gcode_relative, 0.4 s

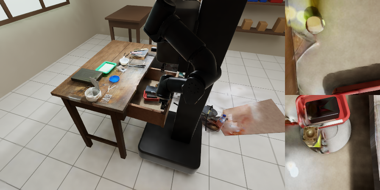R 25 -147 24, 7 24 -97, -2 -97 -24, 50. L -55 150 -72, 2 -24 -97, -3 -97 23, 51. Camera -142 873 687, 24 -70 -68, -95 -32 -1

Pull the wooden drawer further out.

T1 G91 G1 X-4.7 Y16.7 Z-33.7 A-4.7 B1.5 C-0.3 S54.2
T2 G91 G1 X-22.7 Y-0.5 Z-0.2 A0.0 B0.0 C0.1 S50.2
